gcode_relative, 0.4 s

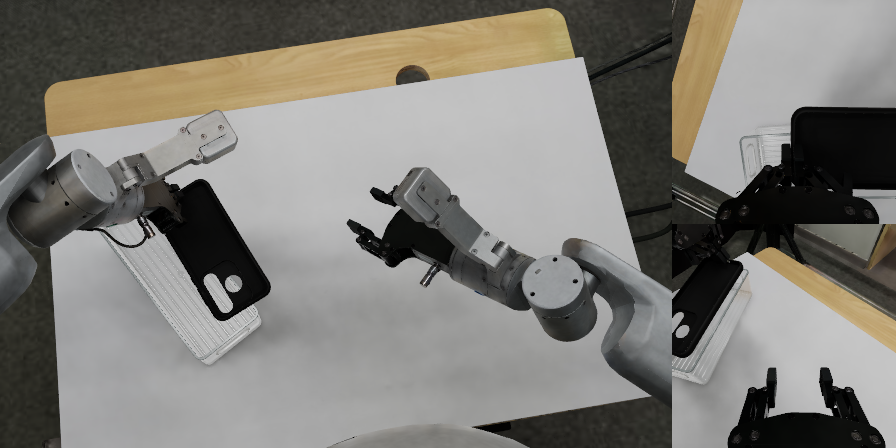R 403 -65 185, 61 61 -50, 71 -70 0, 40. L 471 167 168, 29 -26 -92, -90 -39 -17, 2. Camera 132 23 1124, 27 -4 -96, -16 -99 0

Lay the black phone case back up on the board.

T1 G91 G1 X0.0 Y0.0 Z0.0 A0.0 B0.0 C0.0 S41.2
T2 G91 G1 X4.5 Y-48.8 Z31.0 A-0.4 B-19.1 C-11.5 S0.0
